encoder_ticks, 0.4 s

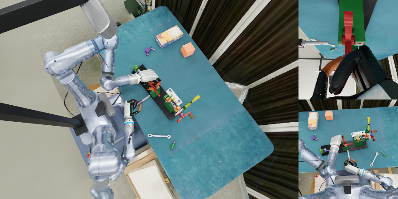R joints -32 -118 45 -109 111 43 -7, 240 -20 124, 63 7 -77, -11 99 1, 17, tips -34 96 110, -58 112 138, -43 77 79, -57 76 66, -73 78 56. L joints -85 -93 -20 -122 -10 102 26, 373 9 166, 10 -76 -65, 99 13 0, 20, tips 12 96 117, 35 120 140, 30 83 80, 44 81 69, 59 84 56. Camera 197 -224 1051, 12 20 -97, 87 -50 0
1680,709,2563,804,3310,2538,1970,17,-34,96,110,-58,112,138,-43,77,79,-57,76,66,-73,78,56,1079,986,1821,659,1934,3206,2340,20,12,96,117,35,120,140,30,83,80,44,81,69,59,84,56

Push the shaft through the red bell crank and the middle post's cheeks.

1742,709,2542,817,3325,2479,1968,0,-35,96,111,-58,111,138,-43,77,79,-57,76,66,-73,78,56,1079,986,1821,659,1934,3206,2340,0,12,95,117,35,119,140,30,83,80,44,81,69,59,84,56
